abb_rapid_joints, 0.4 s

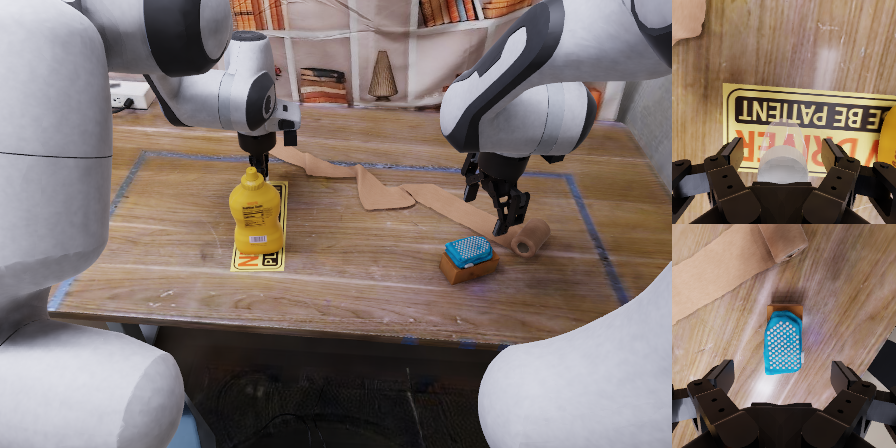R joints -7 0 7 -145 0 145 21, 460 -244 148, 0 0 -100, -91 -42 0, 85. L joints -8 35 2 -110 -2 144 31, 624 182 48, 0 0 -100, -99 -15 0, 70. Camera -177 -2 731, 71 2 -70, 5 -100 3
T_ROB_R: MoveAbsJ [-6.7,0.1,7.2,-144.6,0.4,144.6,20.6], vmax, fine, tool0;
T_ROB_R: g_MoveTo 84.8;
T_ROB_L: MoveAbsJ [-7.9,34.6,1.7,-109.7,-1.8,144.4,31.2], vmax, fine, tool0;
T_ROB_L: g_MoveTo 70.0;

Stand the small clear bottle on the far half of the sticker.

T_ROB_R: g_MoveTo 85.0;
T_ROB_L: MoveAbsJ [-7.9,27.3,1.9,-110.0,-1.4,136.8,31.1], vmax, fine, tool0;
T_ROB_L: g_MoveTo 84.9;
